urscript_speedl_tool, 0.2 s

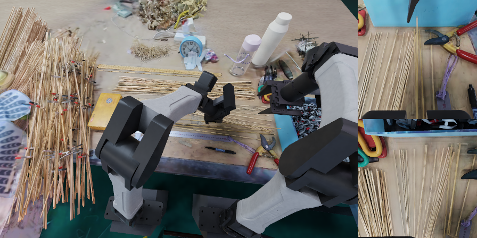R 310 454 299, 1 98 19, -9 19 -98, 73. L 170 541 266, 80 59 -11, -12 -2 -99, 0. Camera 598, 0 89 46, 100 0 0

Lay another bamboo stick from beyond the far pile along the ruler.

speedl(in_tool([0.000, 0.000, 0.000, 0.00, 0.00, 0.00]), a=5) # right
rq_move(1) # right
speedl(in_tool([-0.001, -0.002, 0.001, 0.00, 0.00, 0.00]), a=5) # left
rq_move(254) # left
